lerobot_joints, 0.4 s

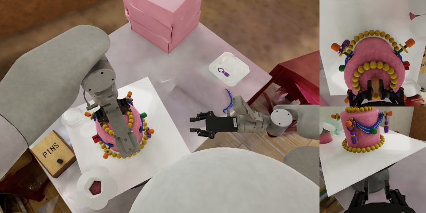R joints 66 102 -120 -123 56 -34 24, 270 -180 215, 50 84 -20, 85 -52 -5, 30. L joints -140 12 129 -94 -38 -33 -67, 360 42 336, 0 1 -100, -2 100 1, 14. Camera 108 37 897, 37 -19 -91, -47 -89 0
{"right_j1.pos": 65.9, "right_j2.pos": 101.6, "right_j3.pos": -119.6, "right_j4.pos": -123.2, "right_j5.pos": 56.2, "right_j6.pos": -34.1, "right_j7.pos": 24.2, "right_grip.pos": 43, "left_j1.pos": -140.2, "left_j2.pos": 12.4, "left_j3.pos": 129.4, "left_j4.pos": -94.1, "left_j5.pos": -37.9, "left_j6.pos": -32.8, "left_j7.pos": -66.8, "left_grip.pos": 20}

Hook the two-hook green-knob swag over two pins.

{"right_j1.pos": 61.1, "right_j2.pos": 108.0, "right_j3.pos": -103.6, "right_j4.pos": -115.5, "right_j5.pos": 58.4, "right_j6.pos": -16.9, "right_j7.pos": 36.0, "right_grip.pos": 54, "left_j1.pos": -141.5, "left_j2.pos": 11.4, "left_j3.pos": 131.0, "left_j4.pos": -94.2, "left_j5.pos": -38.6, "left_j6.pos": -33.4, "left_j7.pos": -65.5, "left_grip.pos": 0}
